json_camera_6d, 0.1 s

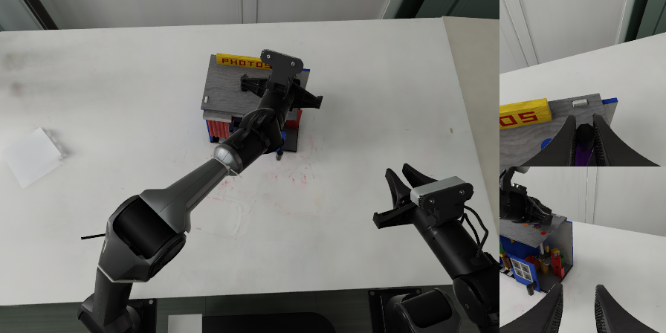R 258 14 693, -28 -70 66, 95 -28 12, 25. L 81 -192 857, 26 -60 76, 95 29 -9, 12. Camera 957, 1 -35 -94
{"right": {"position": [0.258, 0.014, 0.693], "rotation": [-0.102, -0.661, -0.743, 0.953, -0.278, 0.117], "gripper": 0.025}, "left": {"position": [0.081, -0.192, 0.857], "rotation": [0.167, -0.748, -0.642, 0.951, 0.294, -0.095], "gripper": 0.012}}

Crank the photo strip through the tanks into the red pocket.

{"right": {"position": [0.258, 0.014, 0.693], "rotation": [-0.102, -0.661, -0.743, 0.953, -0.278, 0.117], "gripper": 0.025}, "left": {"position": [0.078, -0.200, 0.836], "rotation": [0.153, -0.748, -0.646, 0.955, 0.279, -0.097], "gripper": 0.000}}
